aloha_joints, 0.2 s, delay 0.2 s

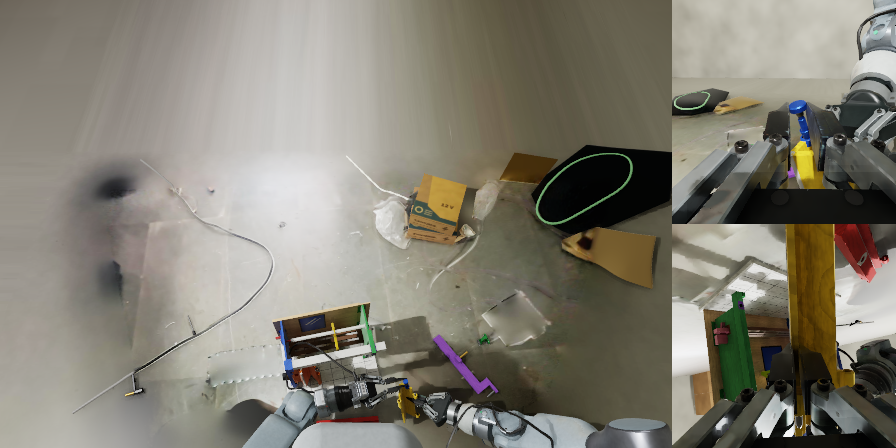R joints -19 23 -88 91 -128 -34 9, 275 -173 153, 36 79 -50, -86 49 14, 5. L joints 66 -75 5 -70 -17 -37 49, 300 -148 243, 22 -97 13, -97 -22 0, 13. Camera 41 14 1564, 50 2 -87, 1 -100 -2
[1.154, -1.314, 0.083, -1.222, -0.290, -0.645, 0.857, 0.13, -0.326, 0.405, -1.528, 1.586, -2.242, -0.587, 0.155, 0.05]

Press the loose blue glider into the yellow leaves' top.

[1.153, -1.316, 0.087, -1.206, -0.283, -0.641, 0.856, 0.00, -0.328, 0.409, -1.527, 1.581, -2.240, -0.600, 0.162, 0.00]
